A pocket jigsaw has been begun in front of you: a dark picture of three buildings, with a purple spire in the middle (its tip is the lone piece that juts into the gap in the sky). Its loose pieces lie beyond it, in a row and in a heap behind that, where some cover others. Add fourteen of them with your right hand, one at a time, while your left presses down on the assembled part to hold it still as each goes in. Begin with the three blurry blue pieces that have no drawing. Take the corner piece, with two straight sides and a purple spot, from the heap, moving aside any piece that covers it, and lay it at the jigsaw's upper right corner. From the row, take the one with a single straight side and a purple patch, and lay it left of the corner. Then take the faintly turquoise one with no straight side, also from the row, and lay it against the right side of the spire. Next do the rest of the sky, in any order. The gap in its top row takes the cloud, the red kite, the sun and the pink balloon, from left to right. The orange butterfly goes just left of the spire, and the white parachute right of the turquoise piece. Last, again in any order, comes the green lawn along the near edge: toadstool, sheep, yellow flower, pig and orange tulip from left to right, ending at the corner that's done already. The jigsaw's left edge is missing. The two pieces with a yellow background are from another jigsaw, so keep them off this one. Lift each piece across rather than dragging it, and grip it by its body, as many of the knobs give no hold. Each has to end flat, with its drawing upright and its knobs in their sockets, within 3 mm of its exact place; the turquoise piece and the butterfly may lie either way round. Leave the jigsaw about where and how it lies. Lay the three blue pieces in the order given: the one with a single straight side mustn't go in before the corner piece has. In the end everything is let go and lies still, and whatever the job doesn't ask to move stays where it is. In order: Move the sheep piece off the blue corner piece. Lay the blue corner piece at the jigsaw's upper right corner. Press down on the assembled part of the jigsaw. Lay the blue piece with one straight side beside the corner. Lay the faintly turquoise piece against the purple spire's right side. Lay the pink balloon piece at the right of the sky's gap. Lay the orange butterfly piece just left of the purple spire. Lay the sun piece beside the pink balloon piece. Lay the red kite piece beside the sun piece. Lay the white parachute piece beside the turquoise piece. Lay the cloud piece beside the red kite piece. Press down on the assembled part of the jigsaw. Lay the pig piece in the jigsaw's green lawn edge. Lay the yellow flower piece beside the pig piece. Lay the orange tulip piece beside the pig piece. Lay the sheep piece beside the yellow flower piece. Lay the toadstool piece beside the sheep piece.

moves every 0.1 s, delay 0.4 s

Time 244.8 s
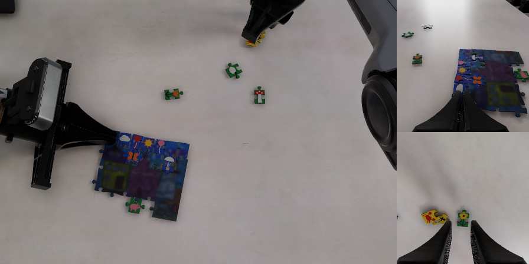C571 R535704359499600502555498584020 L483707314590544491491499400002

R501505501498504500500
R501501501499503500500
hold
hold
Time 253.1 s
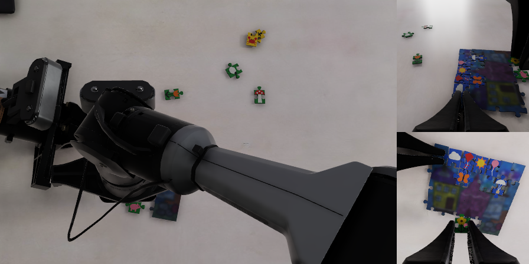C571 R489701296501600500600499502012 L483707314590544491491499400002

R497511502500507501500
R499513502500509500500
R500515501499509499500
R501513501499506499500
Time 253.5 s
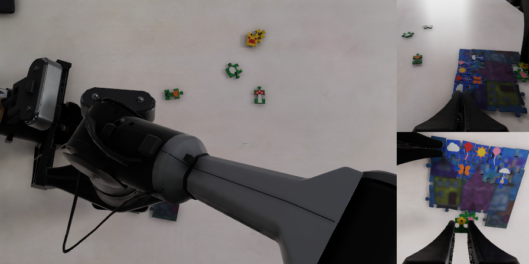C571 R487702294501600500600499493012 L483707314590544491491499400002

R501510501500503499500
R500507501
R501507501
R501507501
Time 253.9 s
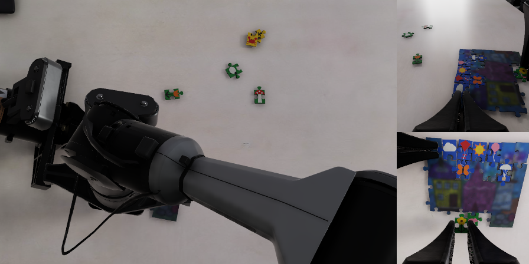C571 R487704294501600500599499485012 L483707314590544491491499400002

R501507501
R501506501
R501504501
R501502501
